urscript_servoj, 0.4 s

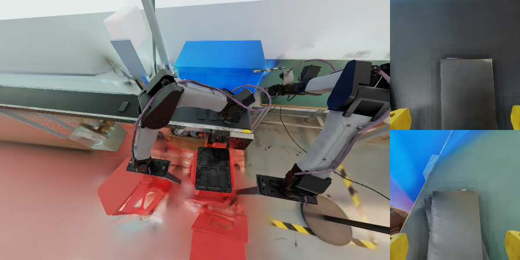R joints -12 131 87 2 -25 -21, 578 -358 32, 74 28 -61, 35 -94 0, 71. L joints -56 124 90 -31 -24 -38, 332 -68 38, 55 -9 -83, -21 -98 -3, 73. Camera -81 11 546, 49 16 -86, 17 -98 -8
servoj([-0.2057, 2.2906, 1.5137, 0.0375, -0.4369, -0.3698]) # right
rq_move(62) # right
servoj([-0.9848, 2.1669, 1.5673, -0.5383, -0.4159, -0.6716]) # left
rq_move(57) # left

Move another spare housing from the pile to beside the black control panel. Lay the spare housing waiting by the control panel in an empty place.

servoj([-0.1881, 2.3484, 1.5718, 0.0144, -0.4006, -0.3371]) # right
rq_move(60) # right
servoj([-0.9774, 2.2133, 1.5876, -0.5005, -0.3995, -0.6599]) # left
rq_move(59) # left
